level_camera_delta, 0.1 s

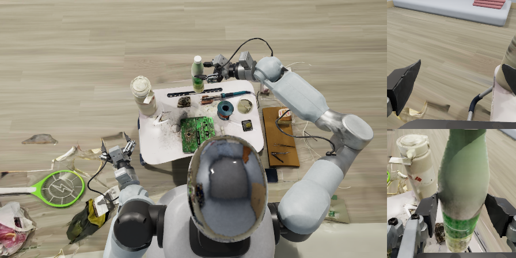R 9 997 608, -87 42 26, 29 0 96, 52. L -348 1075 344, -42 26 87, 90 0 43, 92. Camera 1513, -1 94 33, 100 1 0

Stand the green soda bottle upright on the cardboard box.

R565493509500511500460 L500500500500500500500
